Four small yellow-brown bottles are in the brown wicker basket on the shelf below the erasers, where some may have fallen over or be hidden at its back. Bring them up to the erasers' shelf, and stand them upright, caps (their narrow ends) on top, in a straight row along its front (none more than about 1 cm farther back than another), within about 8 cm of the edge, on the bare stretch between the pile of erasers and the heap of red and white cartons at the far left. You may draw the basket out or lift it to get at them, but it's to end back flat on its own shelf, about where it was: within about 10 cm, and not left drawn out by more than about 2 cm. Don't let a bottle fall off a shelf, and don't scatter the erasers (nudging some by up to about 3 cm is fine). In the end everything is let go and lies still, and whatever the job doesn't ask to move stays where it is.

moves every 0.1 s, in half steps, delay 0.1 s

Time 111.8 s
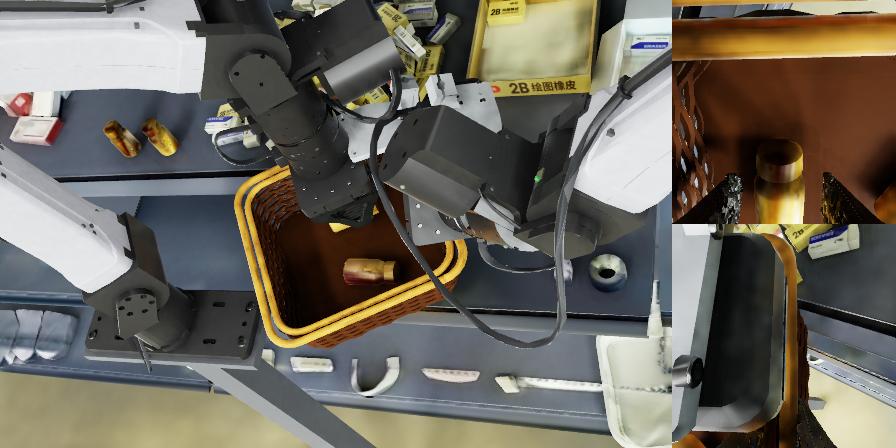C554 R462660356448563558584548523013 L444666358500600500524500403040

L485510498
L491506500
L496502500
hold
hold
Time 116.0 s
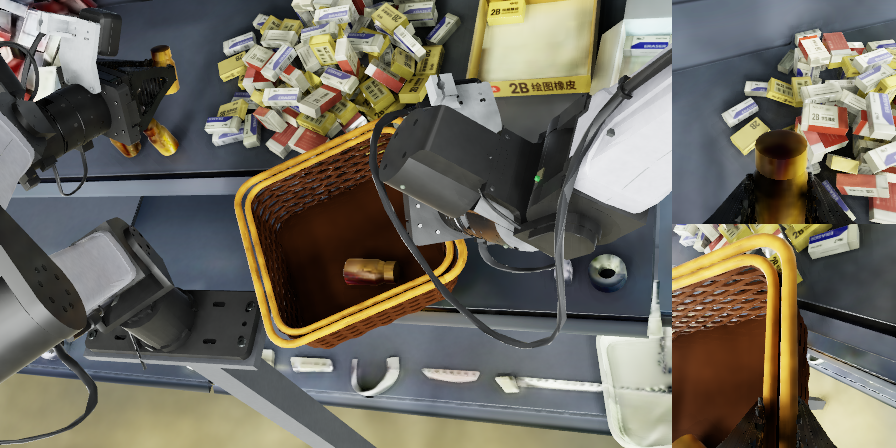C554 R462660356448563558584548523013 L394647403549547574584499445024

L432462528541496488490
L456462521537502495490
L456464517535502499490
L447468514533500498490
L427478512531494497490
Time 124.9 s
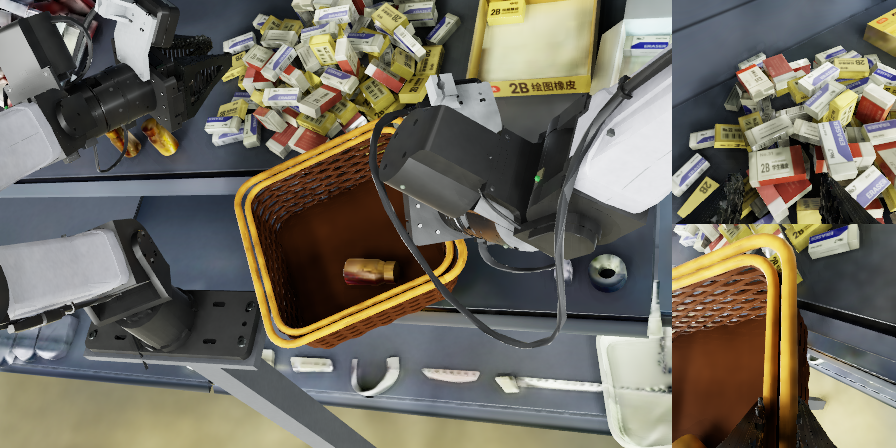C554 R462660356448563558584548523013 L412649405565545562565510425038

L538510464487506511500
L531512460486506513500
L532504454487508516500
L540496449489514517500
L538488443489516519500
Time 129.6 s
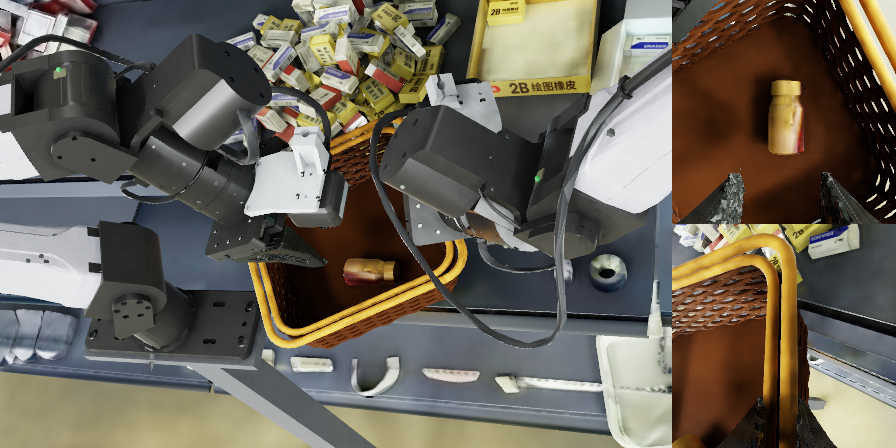C554 R462660356448563558584548523013 L440655342539592492480500402038

L523534497
L527528501499494497500
L527530501
L522526501
L520516502
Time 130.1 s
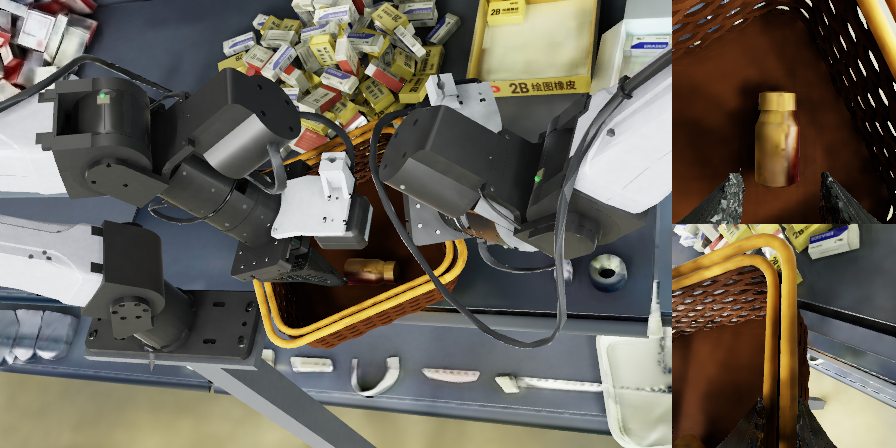C554 R462660356448563558584548523013 L442662340538592492481499402038

L515512502
L514514499
L512520500
L512522500
L513520501
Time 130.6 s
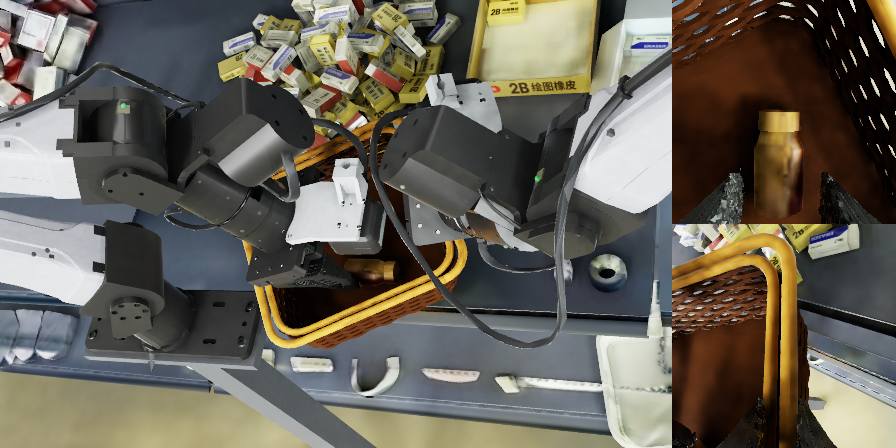C554 R462660356448563558584548523013 L444665340539592492481499402038

L511514501
L506508501
L504504500
L502504501
L502506501
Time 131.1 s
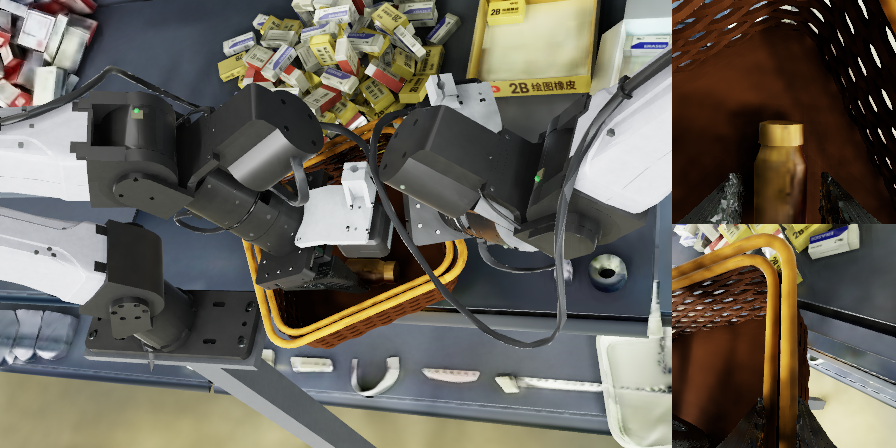C554 R462660356448563558584548523013 L445667340540591492481500402038

L502506501
L500506500
hold
hold
hold
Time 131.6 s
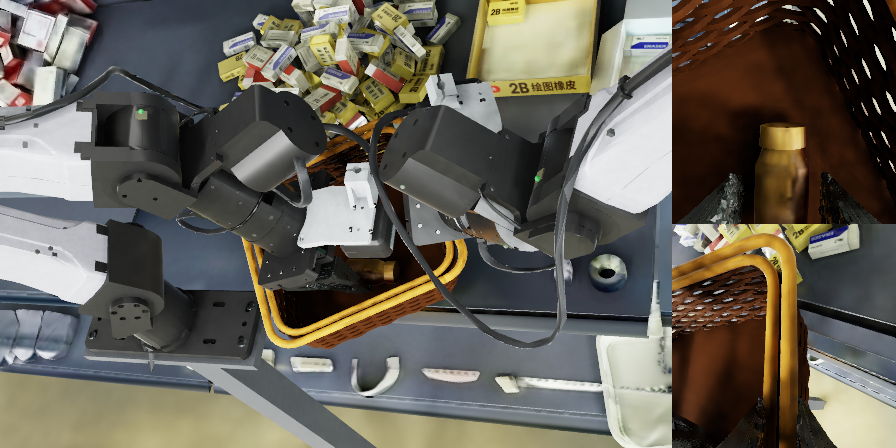C554 R462660356448563558584548523013 L445667340540591492482500402038

L500500500502500501462
L500500500502500501462
L500500500500500500477
L500500500500500500477
L500500500500500500477
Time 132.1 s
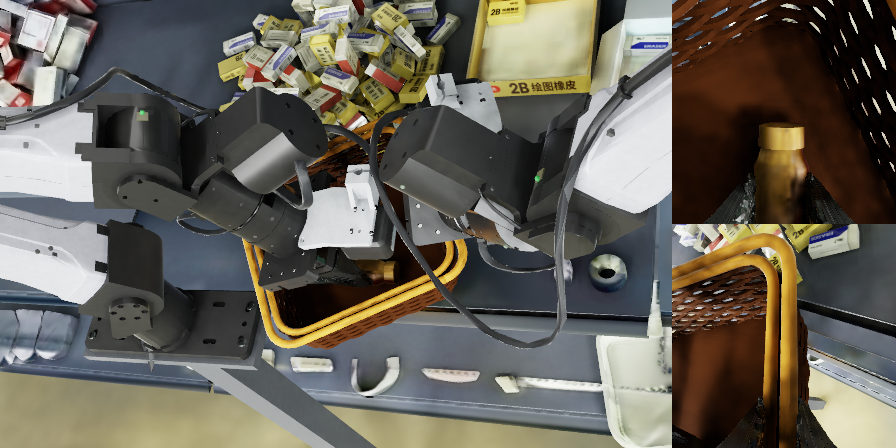C554 R462660356448563558584548523013 L445667340539592493482500402024

L499490502500494500490
L498482503500488500490
L497476510500474500490
L495472513500462500490
L495470518501452498490
L497472521502444497490
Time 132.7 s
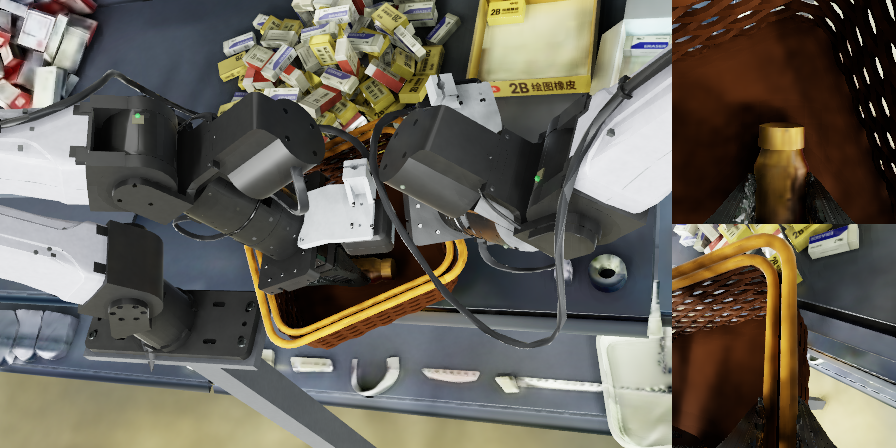C554 R462660356448563558584548523013 L444667341539592497493499400024

L498474524502440497490
L497476526502438497490
L498476529502436497490
L498478529503436495490
L498482529503436495490
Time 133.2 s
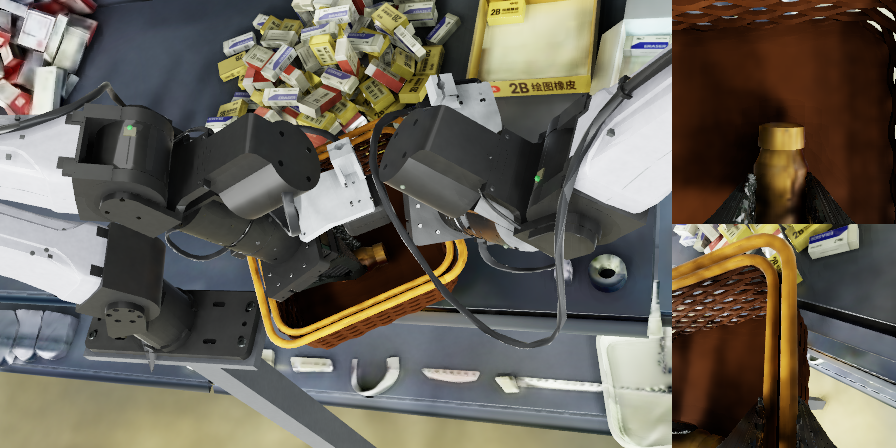C554 R462660356448563558584548523013 L443666343537592510526500403024

L495488529502436497490
L495492529503438499490
L492494530504442500490
L489496528506452501490
L487500527506458501490
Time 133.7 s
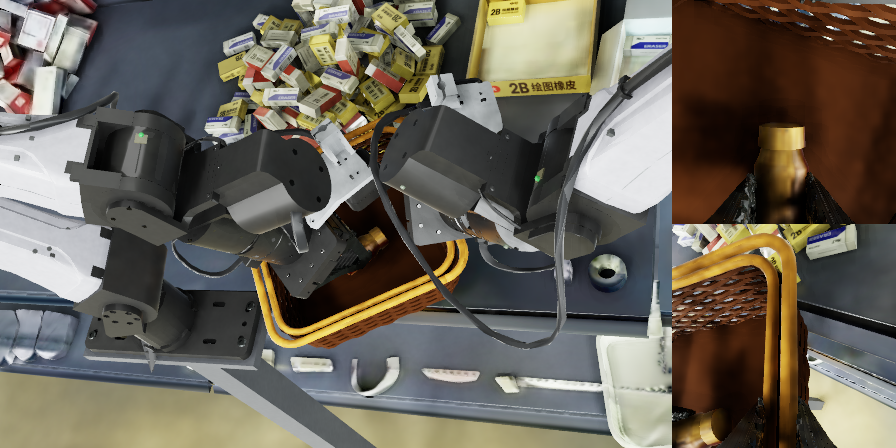C554 R462660356449563558585548523013 L444666346534592521556498417024

L486504524505462503490
R497496498 L487504520506470506490
R496496500 L486504517506480506490
R496494500 L487500516506488506490
R493494501 L485498515508492507490
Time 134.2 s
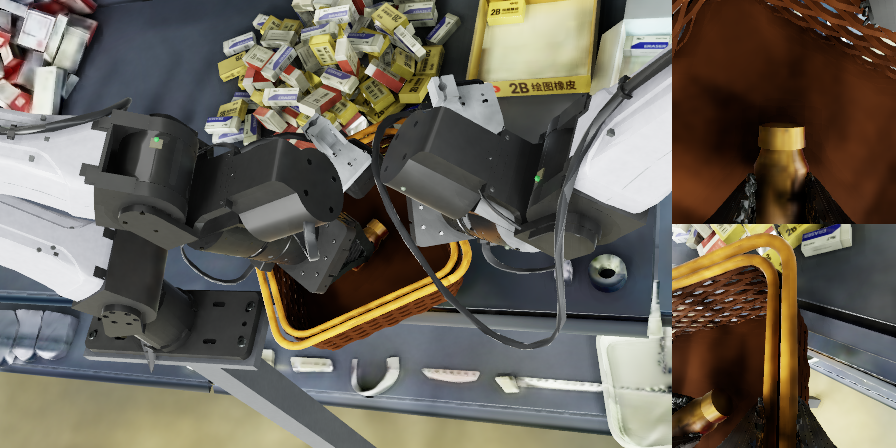C554 R463661355450564558586546523013 L444667347531591526570497429023

R494494499 L485500515508494507490
R494494499 L486500513508496507490
R496494500 L485500510505498507490
R496496500 L488500505503500506490
R496496500 L492500502
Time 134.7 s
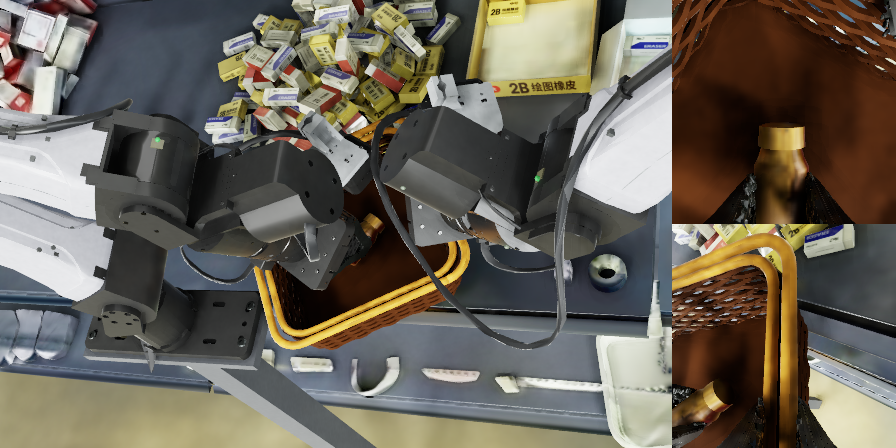C554 R462661356449564558585547523013 L443667349530591530572499431023

R497496501 L495500502
hold
hold
hold
hold
